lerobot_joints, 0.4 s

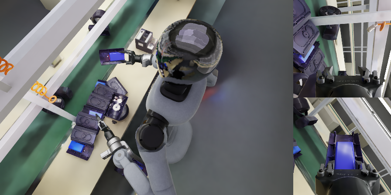R joints -99 70 31 138 -39 -18 -19, 441 -204 1016, 96 16 -21, 26 -56 78, 54. L joints 143 -46 -56 -134 -125 7 14, 336 228 1000, 87 -44 -21, 17 -12 98, 70. Camera -23 288 1911, 16 -32 -93, -89 -45 0
{"right_j1.pos": -99.3, "right_j2.pos": 69.8, "right_j3.pos": 31.0, "right_j4.pos": 137.6, "right_j5.pos": -39.4, "right_j6.pos": -17.6, "right_j7.pos": -18.8, "right_grip.pos": 53, "left_j1.pos": 142.6, "left_j2.pos": -46.0, "left_j3.pos": -56.0, "left_j4.pos": -134.4, "left_j5.pos": -125.4, "left_j6.pos": 6.8, "left_j7.pos": 13.8, "left_grip.pos": 69}

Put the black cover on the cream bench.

{"right_j1.pos": -103.3, "right_j2.pos": 70.2, "right_j3.pos": 41.2, "right_j4.pos": 137.6, "right_j5.pos": -28.9, "right_j6.pos": -16.0, "right_j7.pos": -20.1, "right_grip.pos": 40, "left_j1.pos": 148.9, "left_j2.pos": -50.3, "left_j3.pos": -58.0, "left_j4.pos": -131.2, "left_j5.pos": -122.6, "left_j6.pos": 10.1, "left_j7.pos": 19.3, "left_grip.pos": 69}
